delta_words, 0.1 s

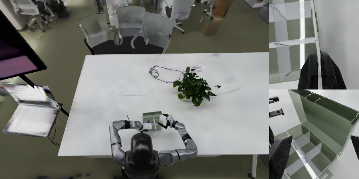R 198 1053 402, -79 28 54, 57 -1 82, 80. L 92 1139 330, 56 83 -1, -3 1 -100, 3. Camera 1192, -1 83 55, 100 2 0

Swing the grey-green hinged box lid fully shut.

R left 7 near 4 tipnear 1 ccw 1 tipleft 1 close 1 L right 3 near 5 tipnear 1 cw 1 close 3
